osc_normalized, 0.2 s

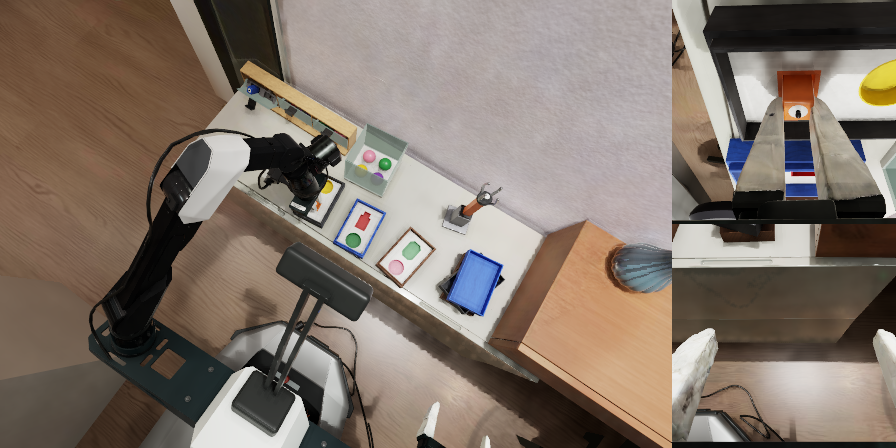R 143 -340 160, 82 -3 -56, -6 -100 -2, 101. L 413 150 41, 1 -19 -98, 100 4 1, 17. Camera 203 -33 888, 22 13 -97, 50 -87 0

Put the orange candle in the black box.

[0.000, 0.000, 0.000, 0.000, 0.000, 0.000, -1.00, 0.001, 0.004, -0.001, -0.001, -0.002, 0.010, 0.40]
